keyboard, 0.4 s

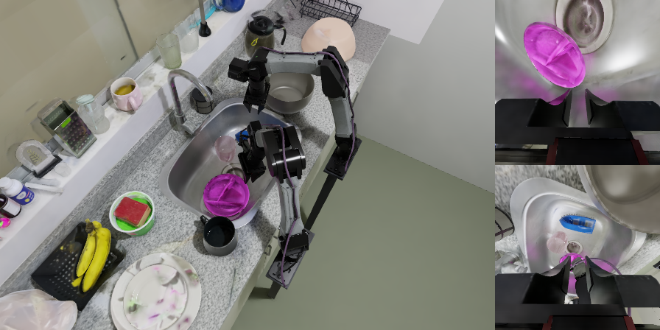R 30 962 823, 3 97 25, 97 4 -26, 30. L 8 1124 598, -33 94 -4, 88 32 34, 28. Camera 1223, 0 86 51, 100 0 0

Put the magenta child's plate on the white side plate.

L> f1
